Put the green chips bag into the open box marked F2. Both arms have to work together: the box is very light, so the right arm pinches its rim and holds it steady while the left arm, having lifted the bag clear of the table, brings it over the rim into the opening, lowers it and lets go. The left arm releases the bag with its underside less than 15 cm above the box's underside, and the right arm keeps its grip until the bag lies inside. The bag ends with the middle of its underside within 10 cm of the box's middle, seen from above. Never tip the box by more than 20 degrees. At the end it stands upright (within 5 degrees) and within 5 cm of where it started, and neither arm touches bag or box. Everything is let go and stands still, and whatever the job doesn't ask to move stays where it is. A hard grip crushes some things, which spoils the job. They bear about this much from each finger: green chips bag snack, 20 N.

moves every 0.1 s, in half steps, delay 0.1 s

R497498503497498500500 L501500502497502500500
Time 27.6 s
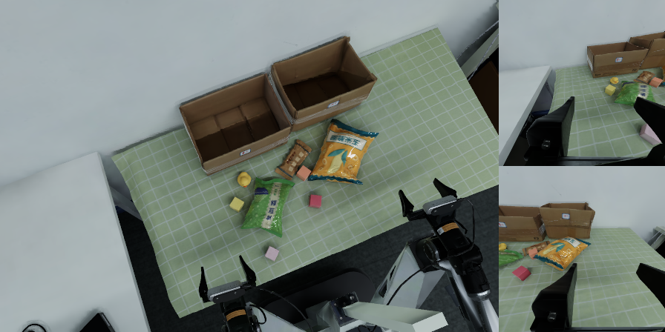C573 R622781326472536589595494532100 L481781270470535589595509529100

R494494502494496499500 L503500503494504499500
R485486510490494500500 L509500508489508499500
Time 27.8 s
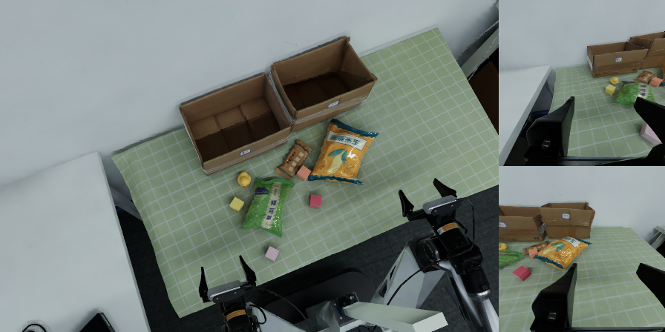C573 R621781325472537588595495532100 L481781270470536588595509528100

R479476515489492499500 L513498513485510497500
R463466527483488498500 L518494522479514496500
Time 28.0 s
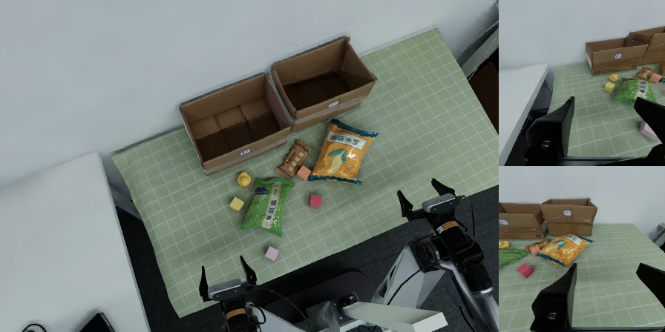C573 R620781326470541586594496534100 L482782271472540587596510526100

R451462535480484498500 L521494526473518496500
R434460548477484498492 L527494537469522497500
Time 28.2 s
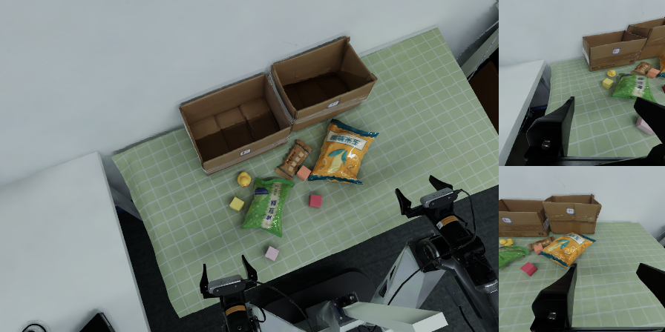C573 R619780327469545584593497536100 L483783271475545585597511523100

R423462554476484499492 L532496543466524496500
R408466564476488499483 L536502551465524498500
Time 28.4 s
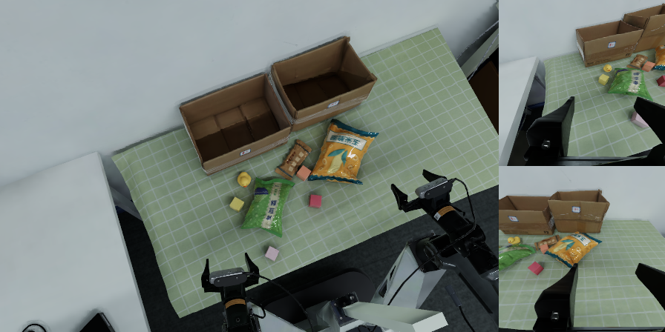C573 R612777331464554576590500543095 L485783274482556581598511514100

R400470570476490496487 L538504554465522498500
R385478580478492495481 L541510557464518500500
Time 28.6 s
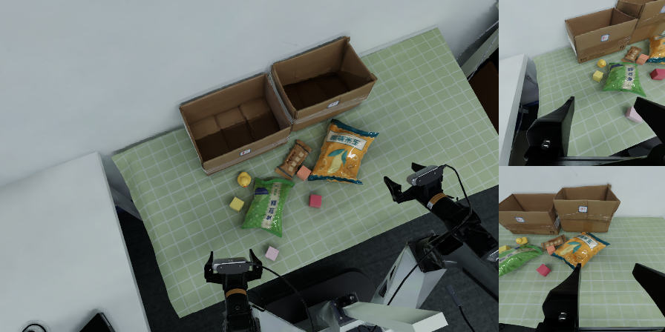C573 R607775334462559571589503545086 L488783277487563577599511507100

R376482585481492492486 L543514560461518503500
R367492584484496493480 L546520563461516506500
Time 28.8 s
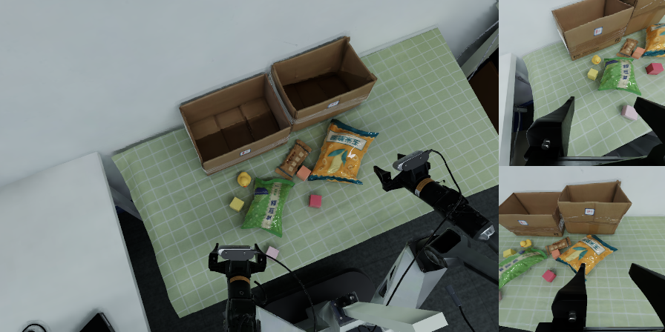C573 R598772341461564566588505547074 L491784282492571570599511500100

R363500582485498491486 L550524565462516507500
R362510581488502492481 L557530567465512510500
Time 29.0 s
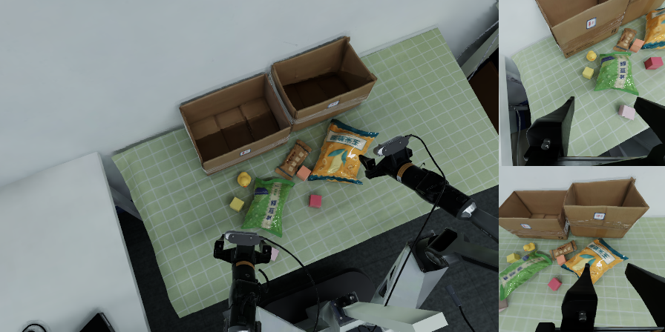C573 R583772350461570560587506549057 L496786289495580560599513491100

R361510579492504491486 L560534567464510513500
R360516578497508490480 L562538568467508516500
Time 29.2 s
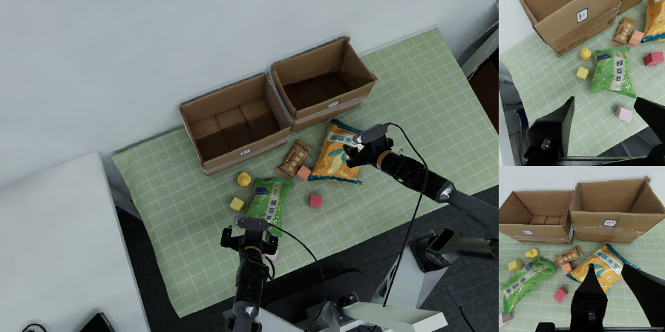C573 R571773357463573558587506549045 L501789294495586551598514485100

R360520575500510490486 L562540568468508518500
R372522567504512492488 L559538560474506519500
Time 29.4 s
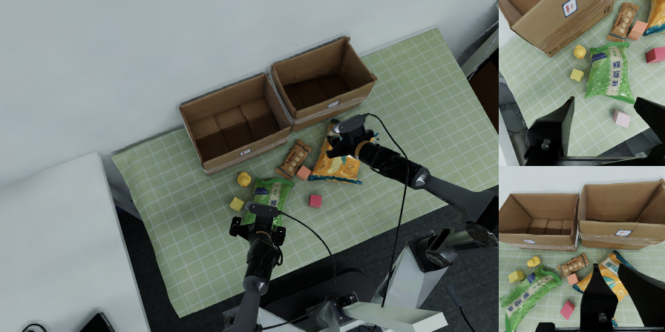C573 R559774363465574558588505547031 L506793300492590542597517481100

R383522562505512493494 L554536551478504518500
R407520550506512495500 L543532540483502517500
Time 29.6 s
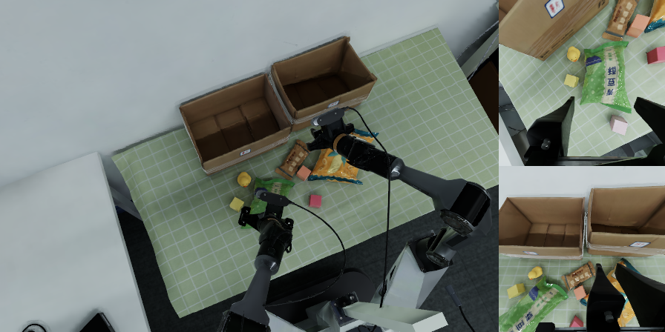C573 R547776369468574559590503544024 L512796306489593535595520477100

R425518540507510497500 L536526532487502516500
R451514529507508497500 L526518523492502512500
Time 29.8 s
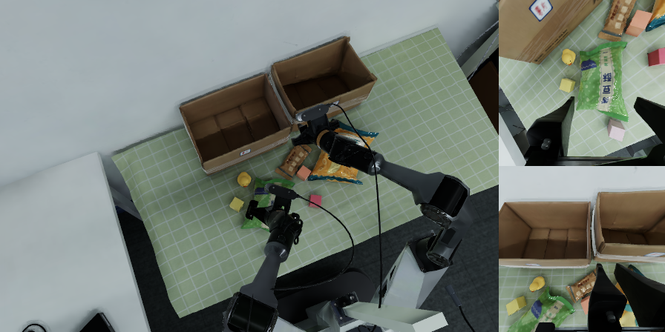C573 R538778373470574561591502542023 L515799309485594531594523475100

R468508521505506496500 L518512516495500509500
R486504514505504496500 L509506508497500505500
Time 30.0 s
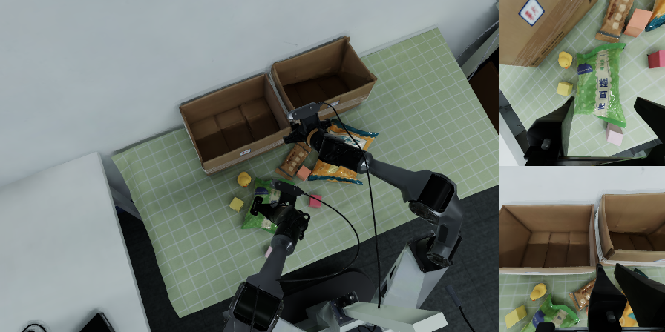C573 R535779374471573562591502541023 L517801311483594529593525474100

R496500508
R501500504
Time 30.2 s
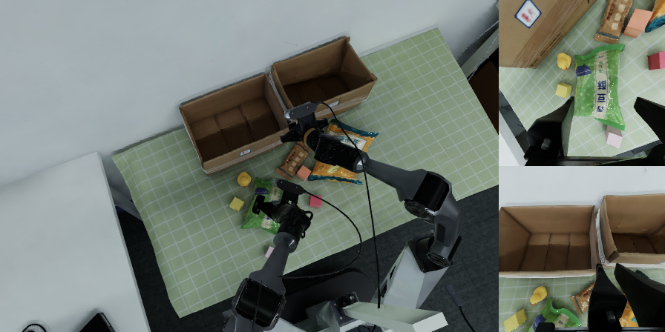C573 R533780375472572563592501540023 L519802312482594529593526473100

R501500504
R501500504
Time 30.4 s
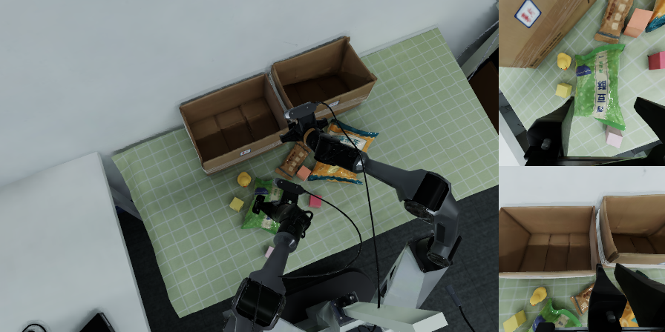C573 R533780375472572563592501540023 L519802312482594529593526473100

R501500504
hold
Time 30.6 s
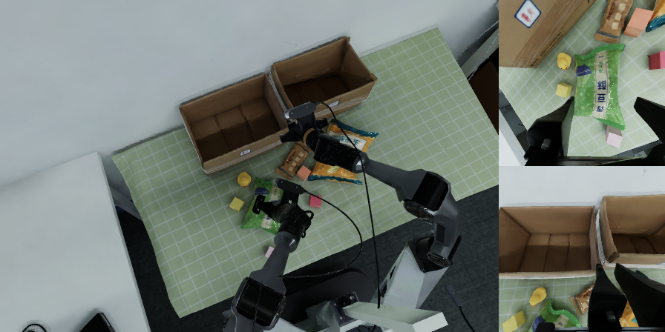C573 R533780376473572564592500539023 L519802312482594528593526473100

hold
hold
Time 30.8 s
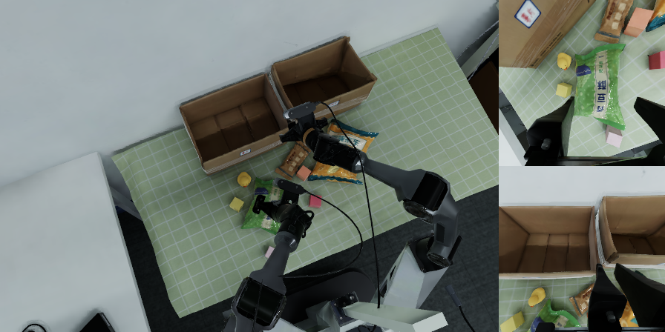C573 R533780376473572564592499539023 L519802312481594528593526473100

hold
hold
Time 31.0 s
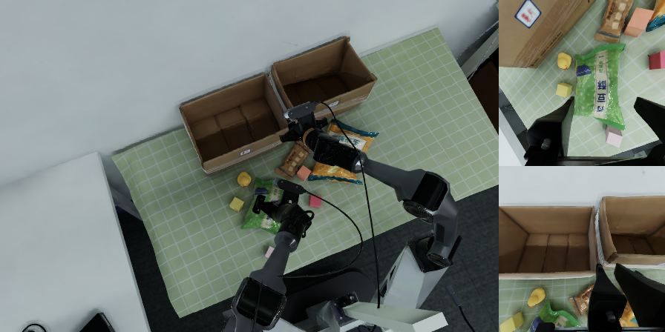C573 R533780376473572564592499539023 L519801312481594528593526473100

R493506503497498500500 L495512507
R482512507496498501500 L493522513
R481526515 L491542520
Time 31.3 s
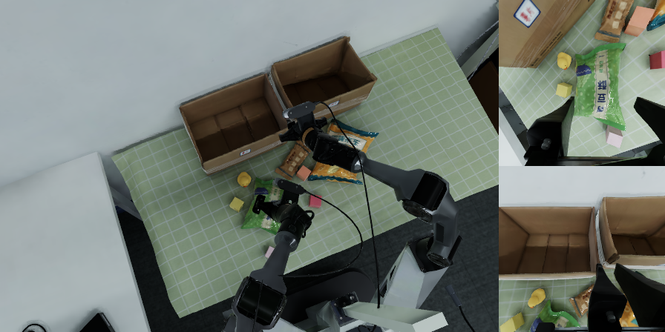C573 R532780376473572564592499539023 L518802312481594527592527473100

R484538521 L487556526
R486544524 L486562527
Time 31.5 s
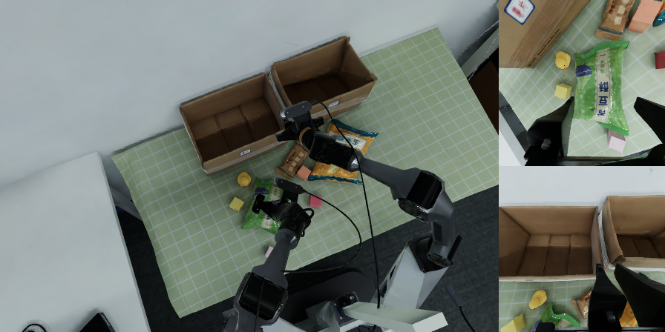C573 R530782377473573563592500540023 L518806313480594527592527473100

R487542528 L486562524
R490528526 L485554517
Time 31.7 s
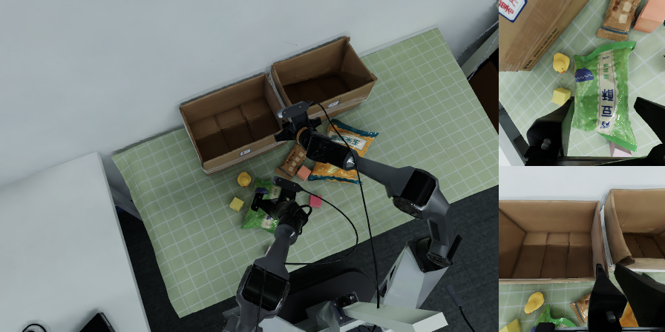C573 R529787379474574563592499539023 L517811316480594527592527473100

R492516522 L487546513
R495506517501498504495 L489536509
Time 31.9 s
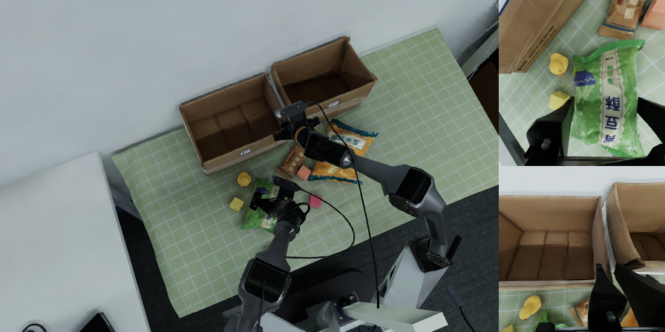C573 R529790380474574562592499539023 L516815317480594528592527473100

R497500513501498504495 L491530505
R499498511501498504495 L494520502
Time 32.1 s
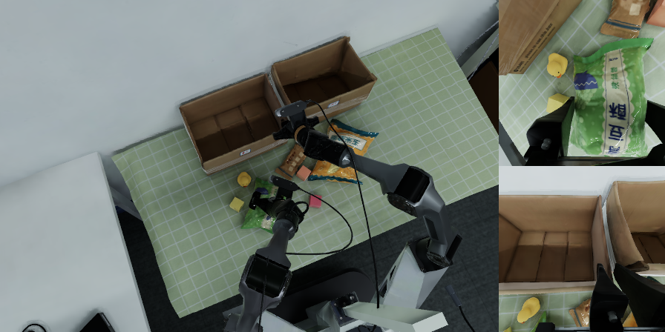C573 R529791381474574562592499539020 L515818318480594528592528473100

R499496508500498503495 L494516499
R498498507500498503495 L496512498499498498495
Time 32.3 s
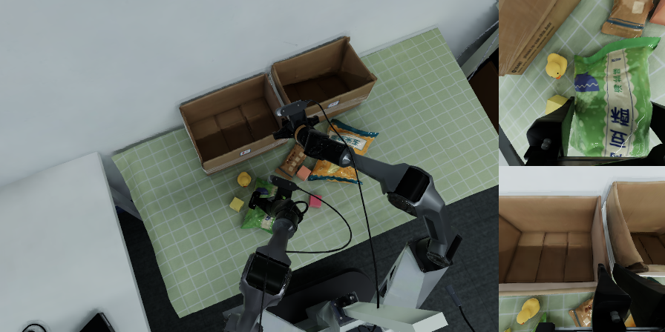C573 R529791382474574562592499539016 L515819319480594528592528473100

R498498504501498502495 L496508498500498497495
R498498504500498503495 L496506498500498497495
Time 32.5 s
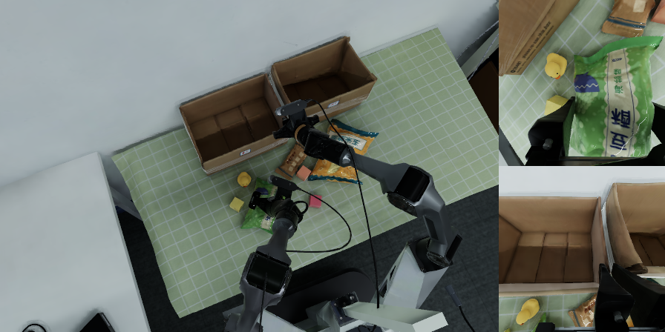C573 R529790382474574562592499539012 L515819319480594528592528473097

R498498504500498503495 L495506497499500498495
L495506497499500498495
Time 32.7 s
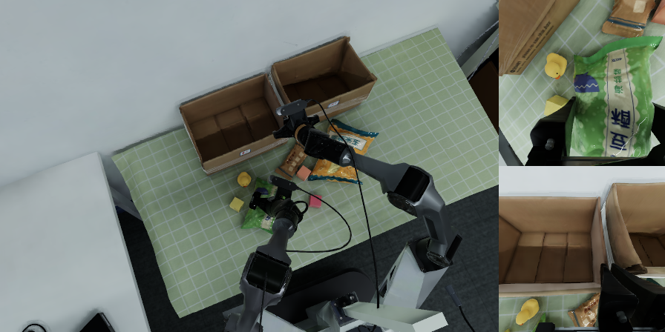C573 R529790382474574562592499539008 L515819319480594528592527473095

L496506495499500498495
L496504495
